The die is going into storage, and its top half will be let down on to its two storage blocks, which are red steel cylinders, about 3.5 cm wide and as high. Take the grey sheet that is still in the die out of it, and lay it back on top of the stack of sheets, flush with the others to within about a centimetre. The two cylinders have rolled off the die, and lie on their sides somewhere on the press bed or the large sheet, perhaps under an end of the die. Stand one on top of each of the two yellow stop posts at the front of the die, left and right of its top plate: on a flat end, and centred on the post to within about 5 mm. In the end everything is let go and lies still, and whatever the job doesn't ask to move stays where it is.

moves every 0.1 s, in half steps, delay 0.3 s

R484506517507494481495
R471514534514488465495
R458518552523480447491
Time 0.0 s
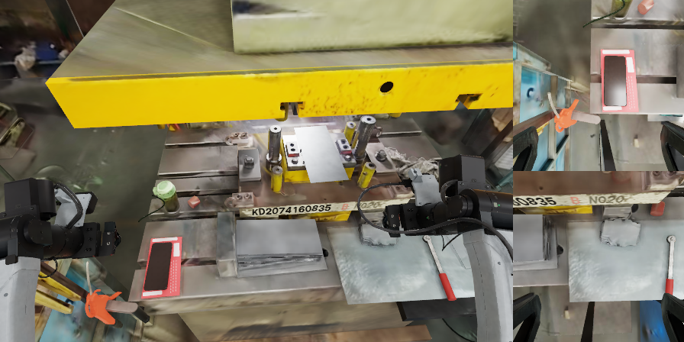C548 R583640339498588547600499504098 L404642328496589546600499510098

R461508564533482438494
R468500575543486431490
R472494581548486429493
R473488584549486427490
R472482586550484427493
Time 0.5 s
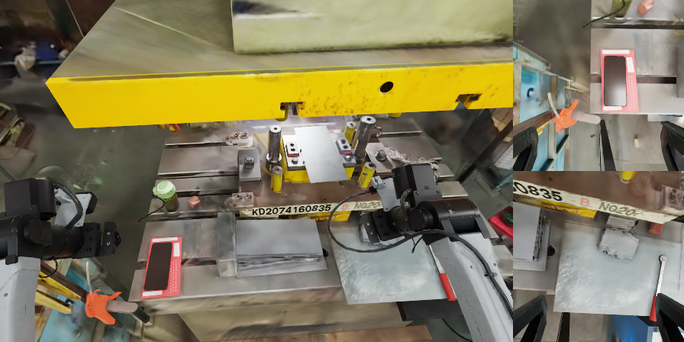C548 R572649346514583553593471522086 L404642328496589546600499510098

R467478588550484427490
R463482588550482427493
R459482587549482427490
R455478586548480429494
R451470586550480429491
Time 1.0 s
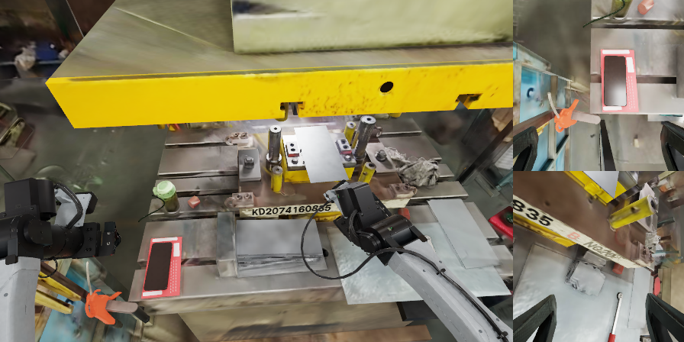C548 R563655359534558574565429527070 L404642328496589546600499510098

R445466584551478432493
R442464580551478432490
R440458575553476433493
R457446554546484454500
R473438530538490474500
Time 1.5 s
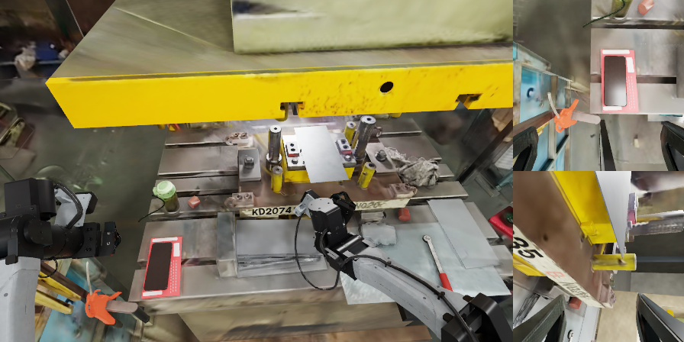C548 R553663373537527589520404521055 L404642328496589546600499510098

R485434511530494490500
R490442503522496500500
R493464501514496501500
R494474500510498502500
R494478500509498504500
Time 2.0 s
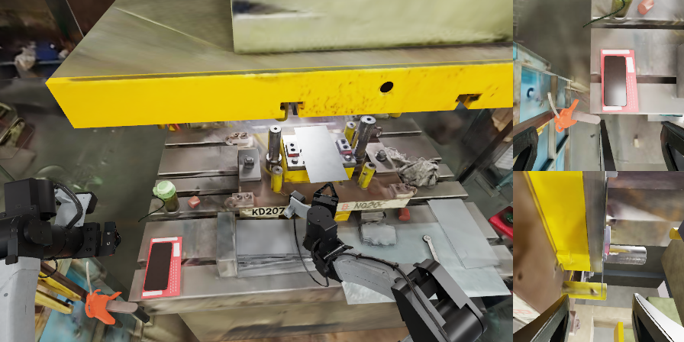C548 R548660379534505594498400506051 L404642328496589546600499510098

R494482500507498503500
R494484500507498505500
R494486500507498505500
R494486500505498504500
R494486500505498504500
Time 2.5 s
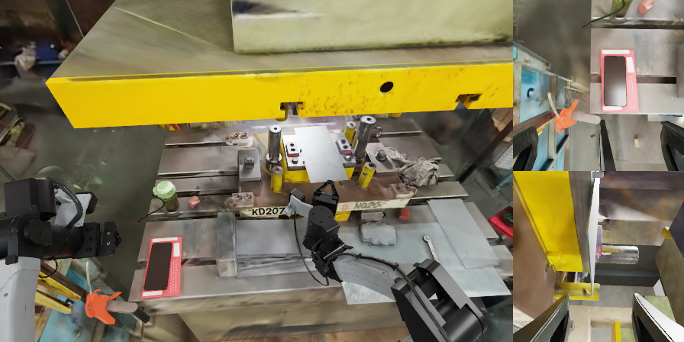C548 R548658380534504594498400505051 L404642328496589546600499510098

R494486500507498505500
R494486500505498504500
R494486500505498504500
R494486500505498504500
R494486500505498504500
R494486500507498505500
R494486500505498504500
R496486500505498504500
R497486501505498504500
R498486499505498504500
R498486499505498504500
R498486499505498504500
R498486499505498504500
R503496520505498504500
R507506537505500504500
R505506536
R508512544
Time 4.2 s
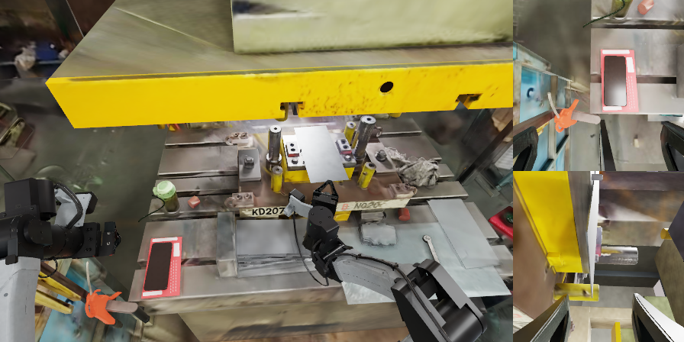C548 R548658380534503594498400504051 L404642328496589546600499510098

R508508544
R508502540
R509500538
R506500535
R506500535
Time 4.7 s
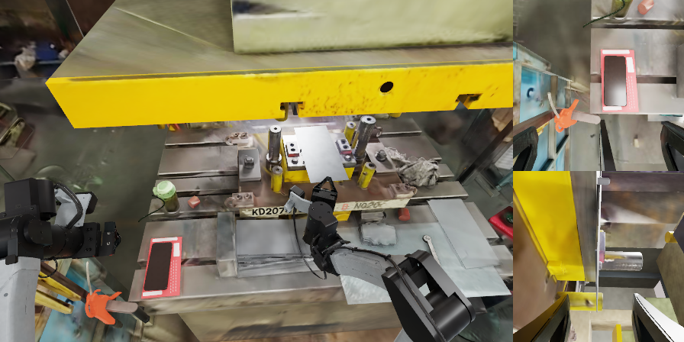C548 R549660386533503594499400504051 L404642328496589546600499510098

R504502527
R506502524
R507502524
R508500529
R509502532
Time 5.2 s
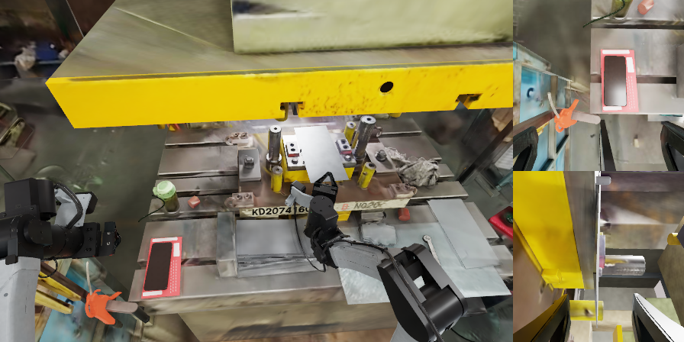C548 R550660389533503594499400503051 L404642328496589546600499510098

R507504526
R505506519
R503508514
R501506513
R504506512
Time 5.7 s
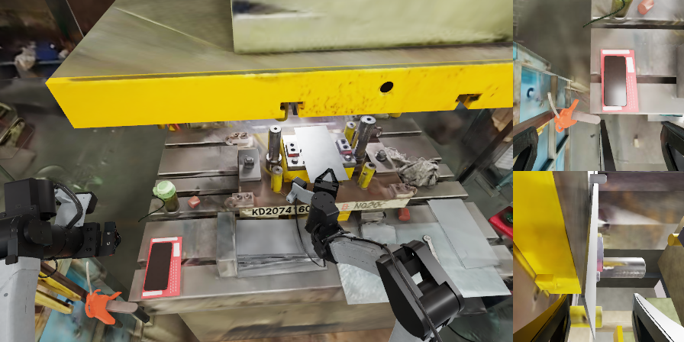C548 R551659392533502594500400502051 L404642328496589546600499510098

R503506510
R503504508
R503504508
R503504508
R503504508
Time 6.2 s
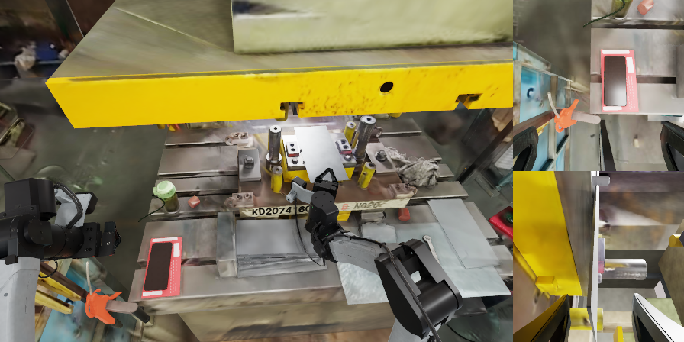C548 R551660393533502594500400502051 L404642328496589546600499510098

R502502505
hold
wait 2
R499498502502500501460
R500498500502500501460
R500498500502500501468
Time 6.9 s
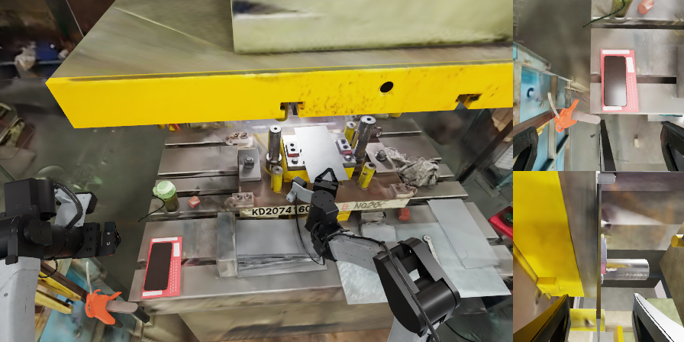C548 R551661394533502594500400503051 L404642328496589546600499510098

R500498500500500500489
hold
hold
hold
hold
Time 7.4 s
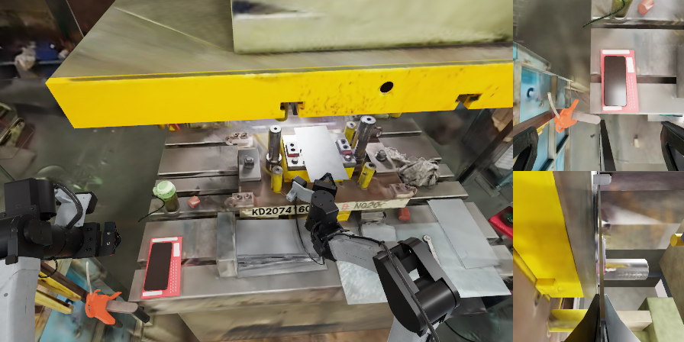C548 R551660394533502594501400502002 L404642328496589546600499510098

R501474498505500498500
R500446496512500498500
R501414492520500499500
R503382488527500502500
R510366459533498504500
R517352429536496508500
R529358389538492513500
R537378364533492513500
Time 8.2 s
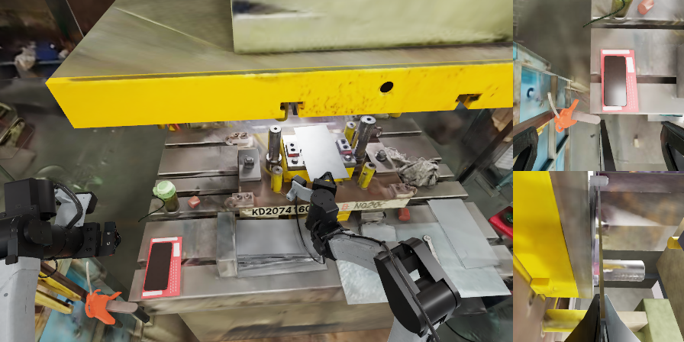C548 R551658394533502594497400503002 L404642328496589546600499510098

R536406361527490513500
R528424371523488511500
R519440402520480510500
R511454429518472509500
R500462457516454509500
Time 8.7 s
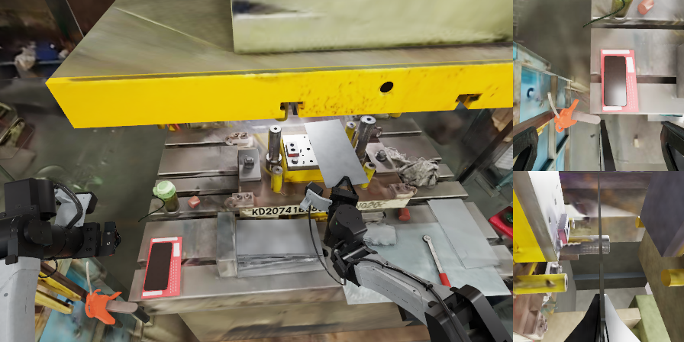C548 R558643374530494595498400494002 L404642328496589546600499510098

R492468471513436510500
R488468476513424511500
R475462475514416514500
R460460471514408514500
R450460469515402512500
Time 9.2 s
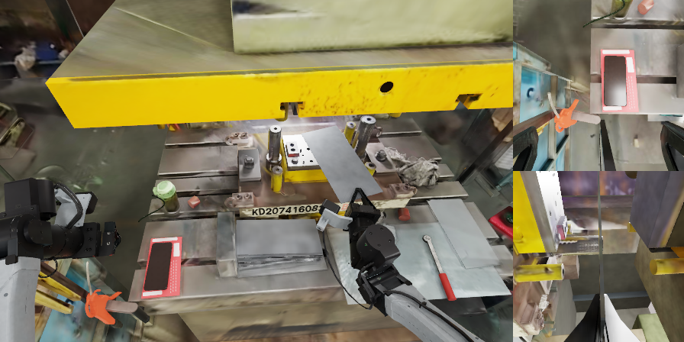C548 R564642364509495599501400495002 L404642328496589546600499510098

R446460463517400511500
R445456461518400509500
R443458460519402506500
R444450456522404500500
R448446458526404495500
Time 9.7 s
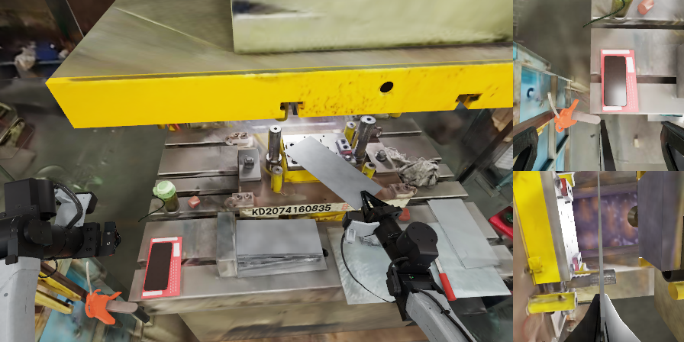C548 R565646364464499593512401504002 L404642328496589546600499510098

R452452457525406491500
R458474460522412487500
R462496459516418487500
R459526462513440488500
R458550470510460491500
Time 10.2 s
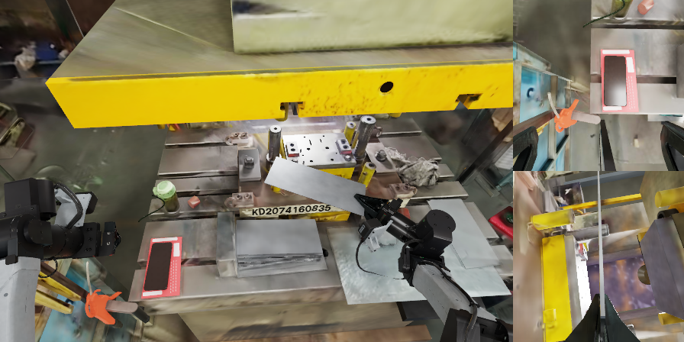C548 R561647363422497562512401510002 L404642328496589546600499510098

R453576477509474495500
R447602487505482498500
R451610493503488499500
R462596498505494498500
R478574502509502495500
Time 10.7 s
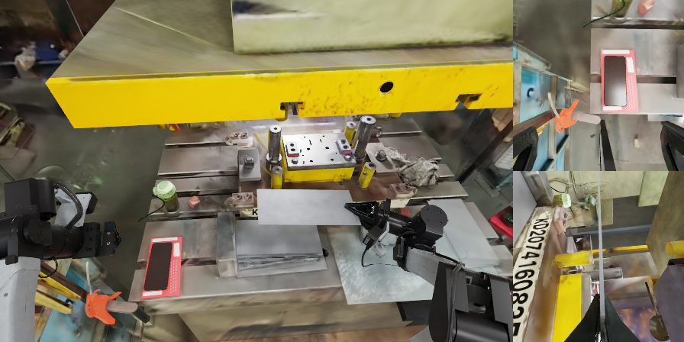C548 R554660360407498537506401510002 L404642328496589546600499510098

R484568507509506495500
R489572511505508493500
R492580514500510494500
R494556509500508496500
R495532502499506497500
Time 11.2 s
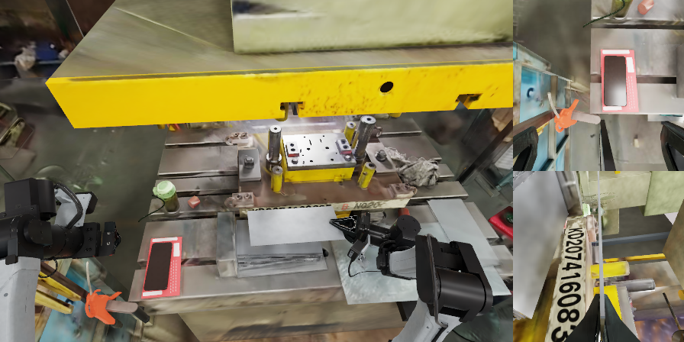C548 R549676360406500533504401511002 L404642328496589546600499510098

R493510497
R491506494
R492506493
R492506493
R492504493
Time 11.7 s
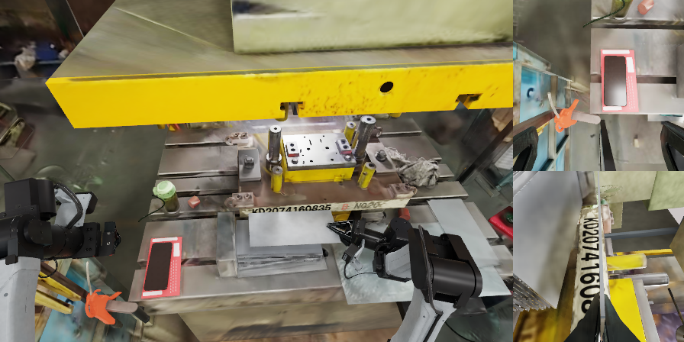C548 R550684363407501537502400509002 L404642328496589546600499510098

R492504493
R492506493
R492504493
R492506493
R492506493
R492506493
R492506493
R492504493
R492506493
R494504493
R497502497
R498502495
R498502495
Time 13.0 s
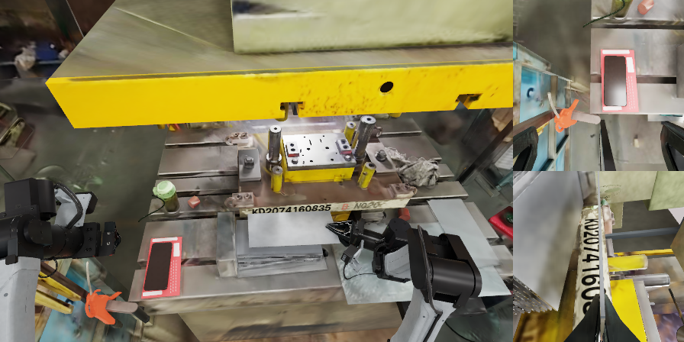C548 R549684362407502537502400510002 L404642328496589546600499510098

R498502495
R496512499
R495524502
R494532504
R493530506
R495518507
R496504505509500499500
R497502507509498499500
R497502507509498499500
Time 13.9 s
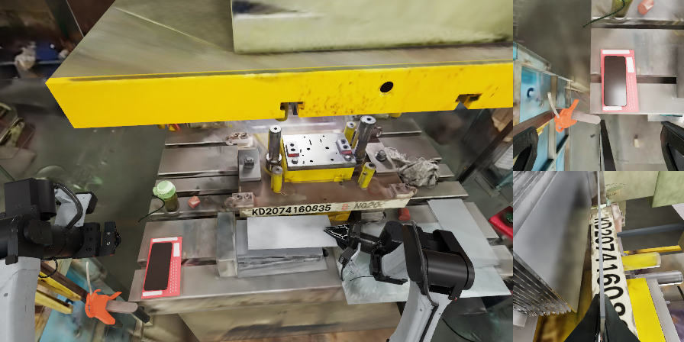C548 R548691363407503537503401514002 L404642328496589546600499510098

R496506509506498500500
R497508507
R497504507
R498496506
R499492504
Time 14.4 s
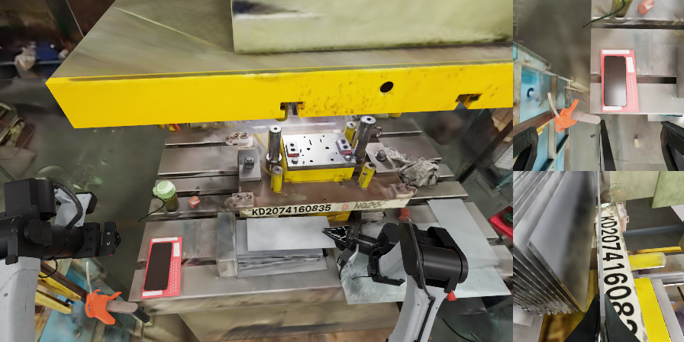C548 R548693363407502537502401512002 L404642328496589546600499510098

R499492504
R499494504
R497494503
R499494504
R499494504
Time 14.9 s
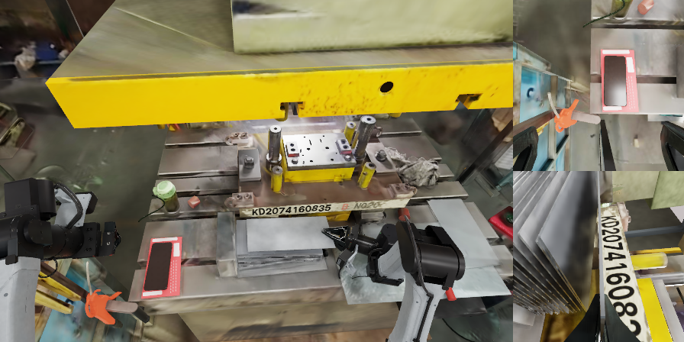C548 R548694363407502537502401511002 L404642328496589546600499510098

R499494504
R499494504
R499494504
R499496504
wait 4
R500500500500500500514
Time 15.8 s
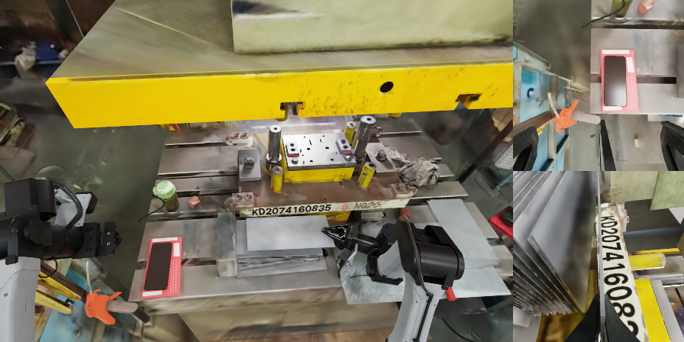C548 R547693364407501537503401510002 L404642328496589546600499510098

R500500500500500500514
R500500500500500500510
hold
hold
hold
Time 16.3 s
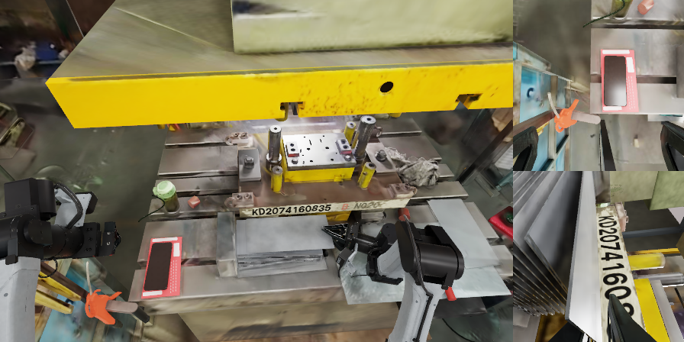C548 R547693364407501537503401510015 L404642328496589546600499510098

R501502498498500499516
R501504498498500499516
R499504497498500499509
hold
hold
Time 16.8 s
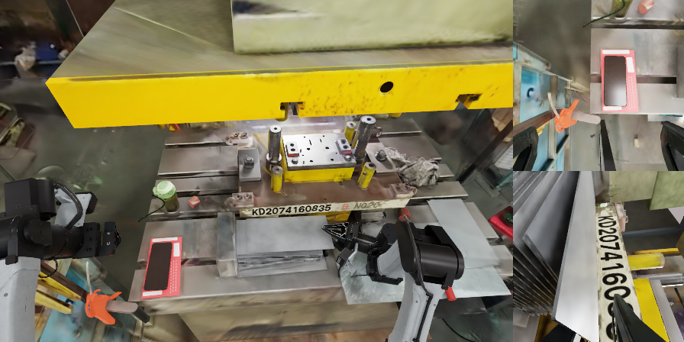C548 R547693364407501537503401510026 L404642328496589546600499510098

hold
R501502498500500500518
R501502498501500498518
R501502498501500498510
hold
hold
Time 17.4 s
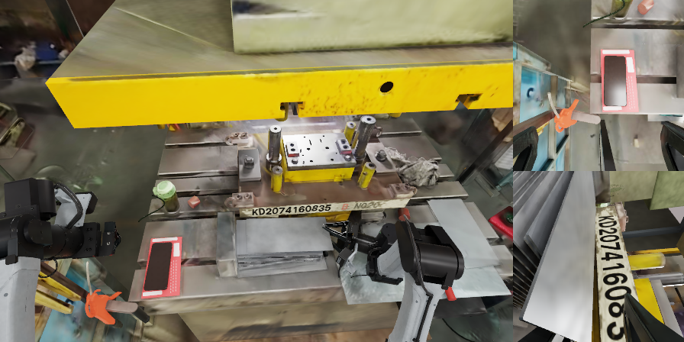C548 R547693364407501537503401510048 L404642328496589546600499510098

hold
R501496498500500500518
R501496498500500500519
R501496498500500500511
R501496498
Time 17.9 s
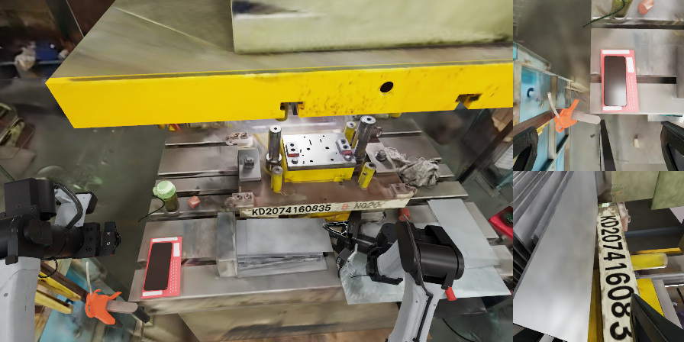C548 R547694364407502537502401511052 L404642328496589546600499510098

hold
hold
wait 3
R523500496
R546502497
R556500494491504501500
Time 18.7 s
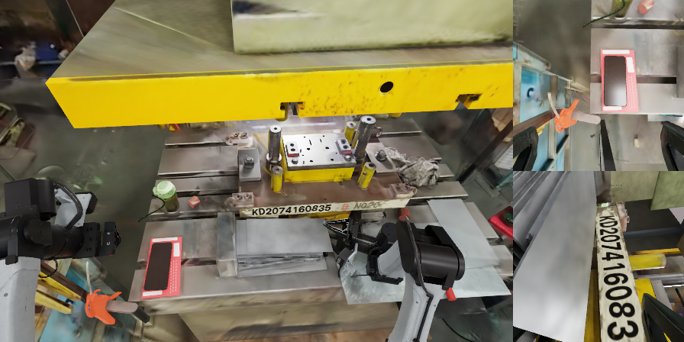C548 R547693364407502537502401510067 L404642328496589546600499510098

R561498494482510502500
R540494490458522503500
R527500485432534503500
R519514484411544497500
R522532489397550489500
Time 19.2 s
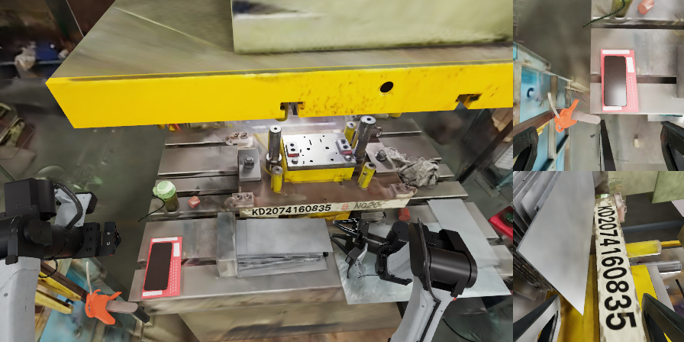C548 R556691364409504542503401515067 L404642328496589546600499510098

R522554489388550479500
R523568490383548471500
R516578487383540460500
R517582479383536453500
R517584472386530446500
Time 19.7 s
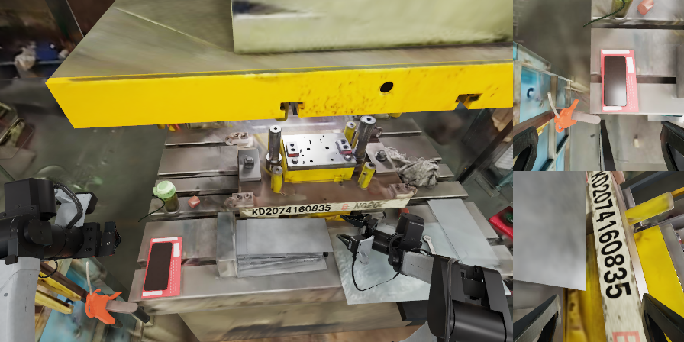C548 R560686364425534556507419558067 L404642328496589546600499510098

R521588470387526442500
R522592466393518438500
R524586462398512436500
R515570457416508445500
R507554455432508454500
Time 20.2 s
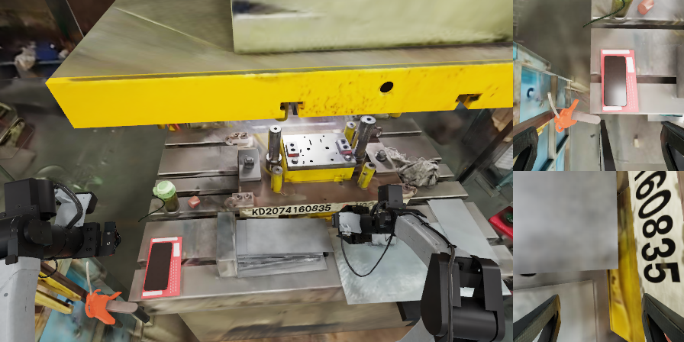C548 R560694368451581532498462592067 L404642328496589546600499510098

R494536450452508470500
R483522461468508483500
R475514471478506491500
R469510481485506494500
R464510488489506496500
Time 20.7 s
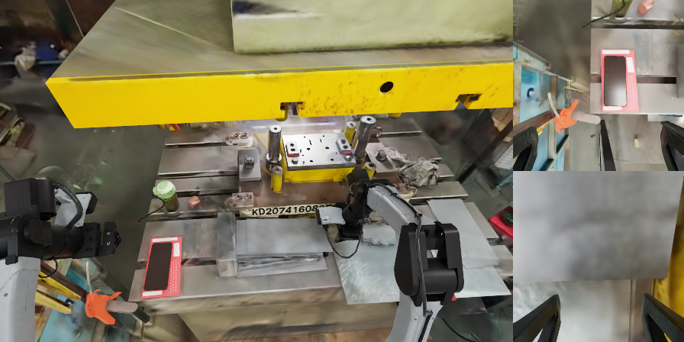C548 R558701366474596503493495600067 L404642328496589546600499510098

R459510488490504498500
R454508490491504501500
R452508492491504501500
R464508494492504503500
R475508497492504503500
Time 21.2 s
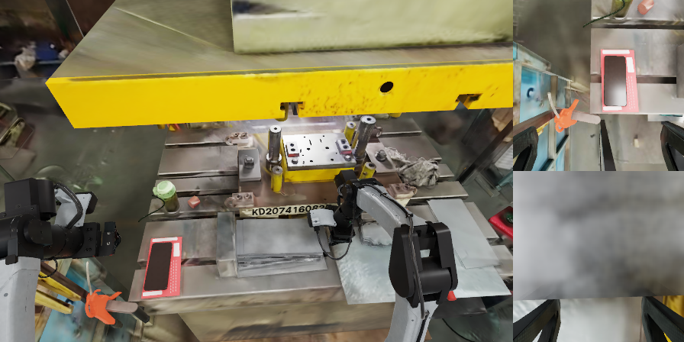C548 R552701364477597501494498600067 L404642328496589546600499510098

R488510497492504503500
R490510498492502503500
R490510498492502503500
R490510498492502503500
R491512496492502503500
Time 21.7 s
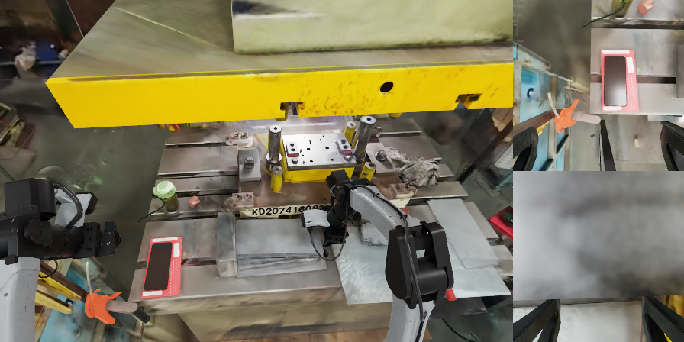C548 R548700363477597500495498600067 L404642328496589546600499510098

R491512496492502503500
R491512496492502503500
R491512496492502503500
R491512496492502503500
R491512496492502503500
R491512496492502503500
R493508497495502502500
R493504497
R493500497
R494500498
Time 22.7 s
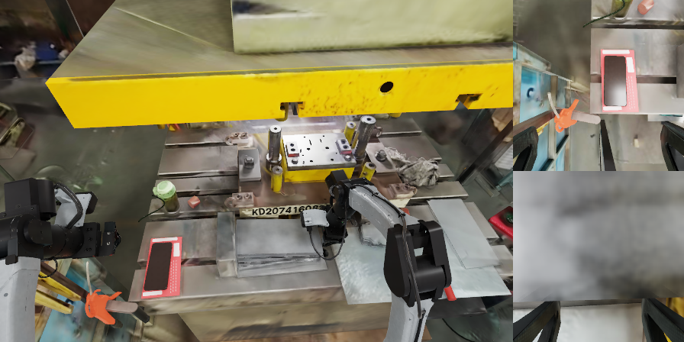C548 R548702363477597499496501600067 L404642328496589546600499510098

R494500498
R494500498
R493500497
R494500498
R494500498
R494500498
R494500498
R494500498
R512482498 L502526505498508506495
R530464499 L506552511494516510495
R560456496504522506500 L513588527490530520488
R587454494510544508500 L519602544491540529491
R610458488515564510500 L525602572496544533488
R610458494521574513500 L530592594499544534492
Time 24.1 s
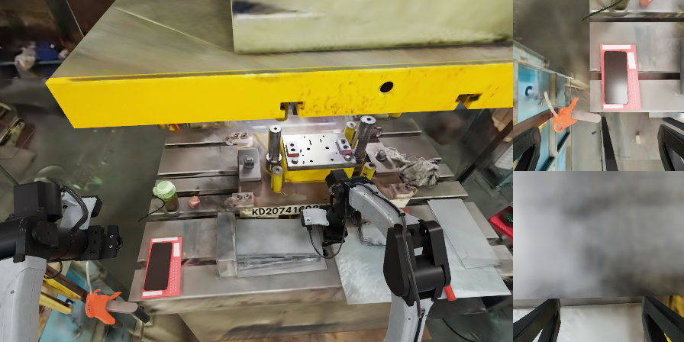C548 R548700363476597498497501600067 L405648328497591542600501506092

R608466504526580515495 L533584617500540532489
R607472512528584517495 L535582624501536530493
R610480520529586520495 L538578625502532529491
R612482527530586521500 L540572626502530527495
R614486537532586523500 L543560629503528525493
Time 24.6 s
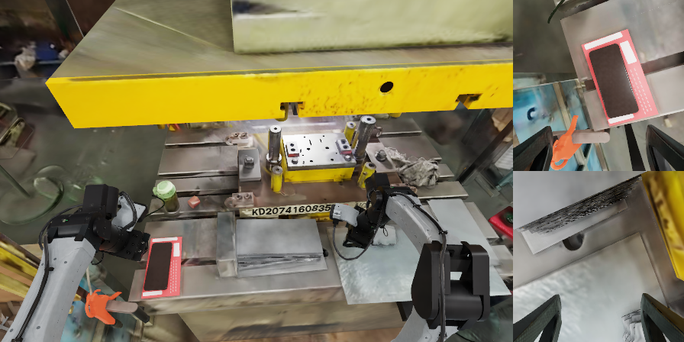C548 R568694359471595514538498592064 L413669341494594535596515477073

R615488541533586524500 L547546637507526524495
R619490547537586526500 L550538640508524523493
R620492550539586526500 L552540635504524521495
R625494560544584526494 L553544633503522520494
R628494568545582527494 L551548626501522520500
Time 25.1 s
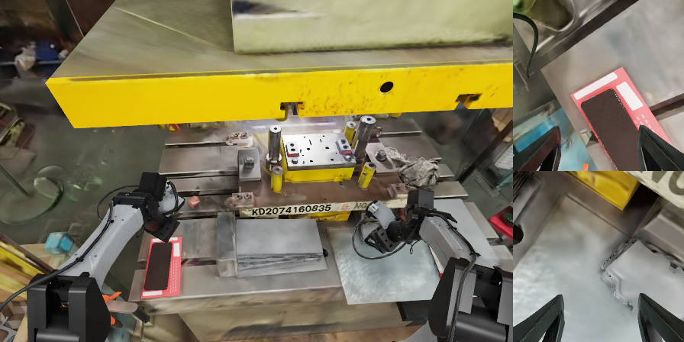C548 R588695360473587540582499557061 L423686364488594532587526458061

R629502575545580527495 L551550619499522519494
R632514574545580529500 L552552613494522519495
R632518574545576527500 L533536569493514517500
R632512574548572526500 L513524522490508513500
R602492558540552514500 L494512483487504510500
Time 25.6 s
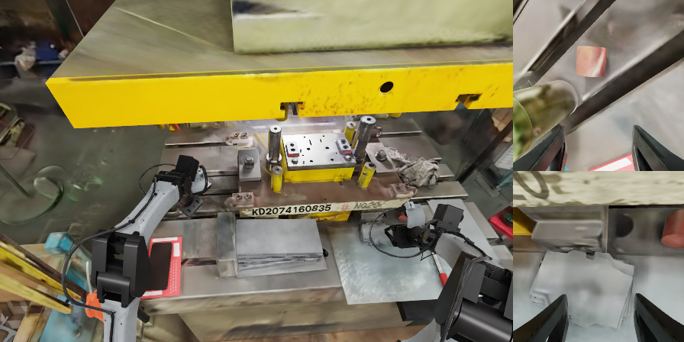C548 R611701369486573567599515504054 L437697396484591538576536446050

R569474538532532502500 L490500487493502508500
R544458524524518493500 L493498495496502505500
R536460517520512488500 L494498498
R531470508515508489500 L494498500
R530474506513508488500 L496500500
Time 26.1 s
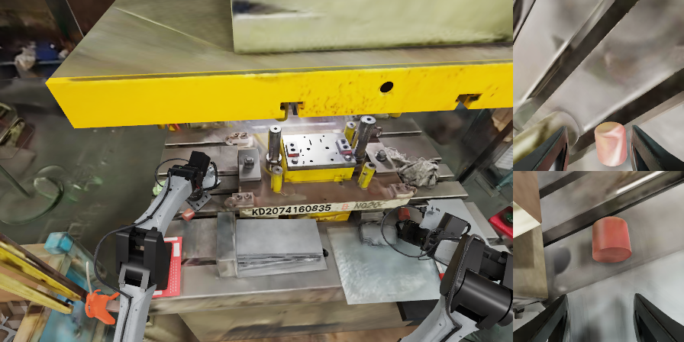C548 R624707377497562578593530479054 L439700399482592536573537442050

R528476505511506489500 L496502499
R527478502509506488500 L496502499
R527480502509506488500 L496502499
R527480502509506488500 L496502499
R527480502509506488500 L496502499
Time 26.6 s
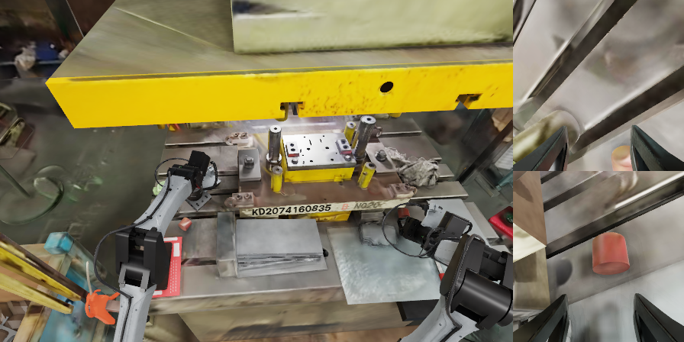C548 R624706378498560580593531479054 L439700399482592536572537442050

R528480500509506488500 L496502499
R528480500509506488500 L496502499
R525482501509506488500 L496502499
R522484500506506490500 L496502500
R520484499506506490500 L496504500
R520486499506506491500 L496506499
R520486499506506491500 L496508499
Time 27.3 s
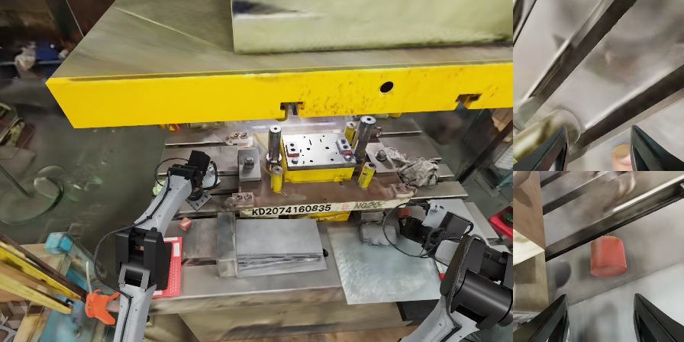C548 R625705379499559581593531479054 L439699399482592536572537442050

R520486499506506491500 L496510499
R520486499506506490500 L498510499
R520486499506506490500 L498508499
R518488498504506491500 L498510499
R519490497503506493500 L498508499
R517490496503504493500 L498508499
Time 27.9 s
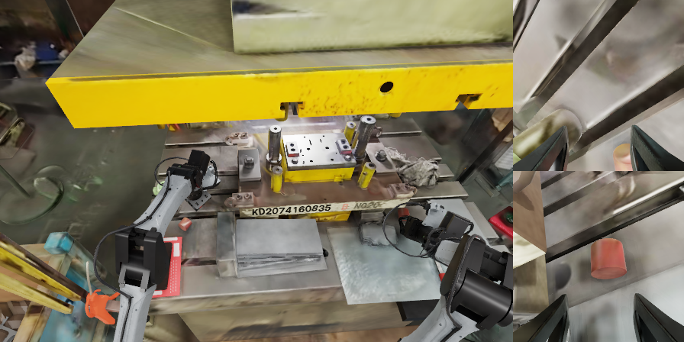C548 R625705379499558581593530479054 L439699399481591536572537442050

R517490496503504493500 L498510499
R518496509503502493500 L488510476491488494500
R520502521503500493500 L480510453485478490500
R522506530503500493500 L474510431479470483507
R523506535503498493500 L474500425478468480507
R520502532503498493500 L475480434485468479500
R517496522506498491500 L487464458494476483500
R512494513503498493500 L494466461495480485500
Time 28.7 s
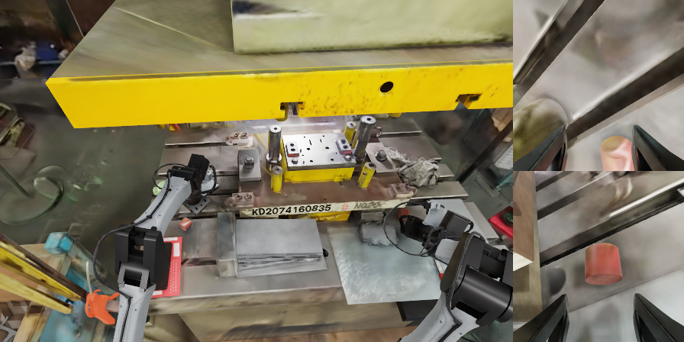C548 R627707381500558581593530478054 L436705391481595524578529445056

R510496508503498493500 L497474464495482485500
R510494508503498493500 L497482460493484486500
R510494508503498493500 L493482463494484489500
R510494508503498493500 L491478468496486490500
R510494508503498493500 L495476470496486490500
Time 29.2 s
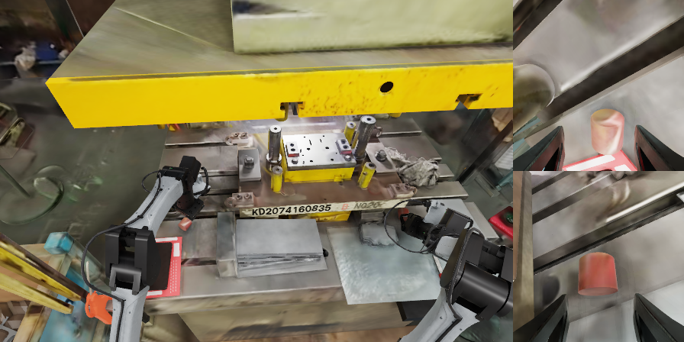C548 R628707383500558581593530479054 L434703386486597518586521453056

R510496508503498493500 L494476472496486490500
R508496507503498493500 L494476472496486490500
R505496504 L495478474497490492500
R505496504 L498478478499492493500
R505494504 L500478483500494494500
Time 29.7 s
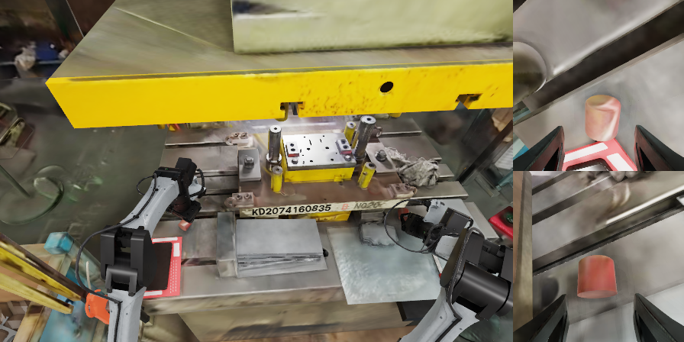C548 R629707384500558582594529479054 L432703382488598513589516458056

R505494504 L501476486502496494500
R505496504 L502476490501496496500
R505496504 L501476492501496496500
R505494504 L500476494504496495500
R506496502 L500476494504496495500
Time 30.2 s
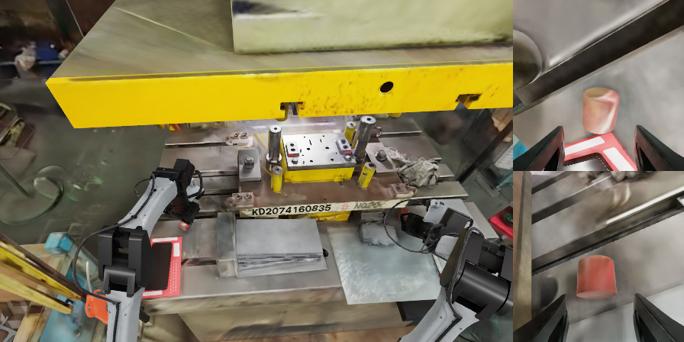C548 R629707384500558582594528480054 L432703380489599512590515459056

R505496504 L500476494504496495500
R505496504 L501476492501496496500
R505496504 L501478492
R505496504 L500480494
R506496502 L500482494
R506496502 L500482496
R504496501 L500484494
